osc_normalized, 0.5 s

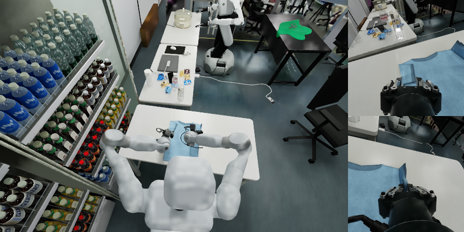R 620 -167 74, 61 -34 -71, -15 -93 32, 12. L 591 95 104, 75 -13 -65, -30 -94 -16, 39. Camera -90 23 1309, 57 4 -82, 7 -100 0

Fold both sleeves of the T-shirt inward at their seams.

[0.023, 0.174, -0.056, -0.071, 0.022, 0.087, 1.00, -0.324, 0.194, 0.035, 0.014, 0.347, -0.274, 0.10]
